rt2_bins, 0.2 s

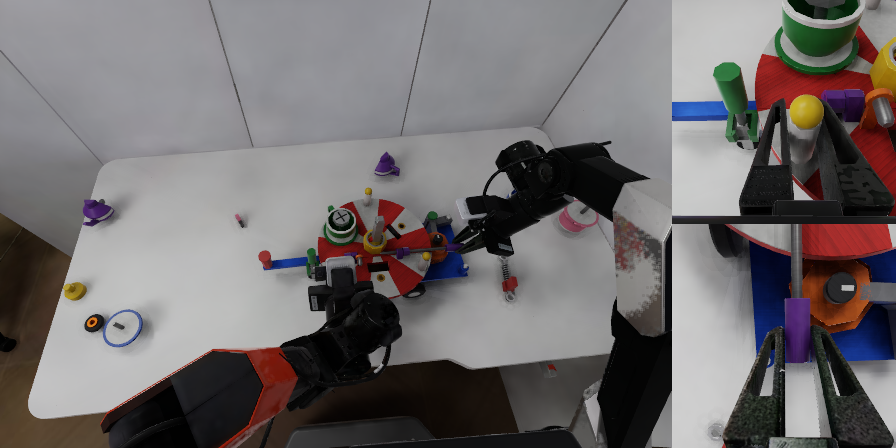R 353 -204 95, -1 52 -85, 100 1 -1, 13. L 323 36 105, 95 1 -33, 2 -100 0, 14. Camera 73 61 688, 51 -5 -86, -9 -100 0

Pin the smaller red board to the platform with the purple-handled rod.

0 128 132 128 128 128 128 255 128 128 128 128 128 128 255
